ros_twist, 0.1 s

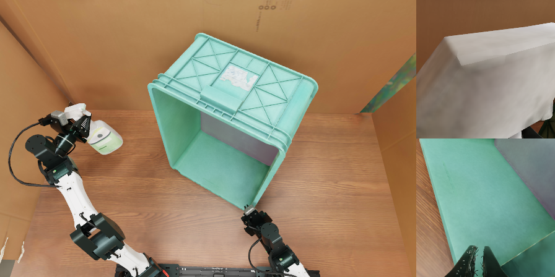R 241 -117 109, 81 41 -41, 55 -78 31, 2. L 490 472 399, 93 -37 0, -36 -91 21, 40. Camera 19 12 1178, 44 3 -90, 3 -100 -2

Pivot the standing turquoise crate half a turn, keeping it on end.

right_twist: {linear: {x: 0.044, y: -0.099, z: 0.002}, angular: {x: -0.08, y: 0.07, z: 0.19}}
right_gripper: {position: 0.002}
left_twist: {linear: {x: 0.000, y: 0.000, z: 0.000}, angular: {x: 0.00, y: 0.00, z: 0.00}}
left_gripper: {position: 0.000}
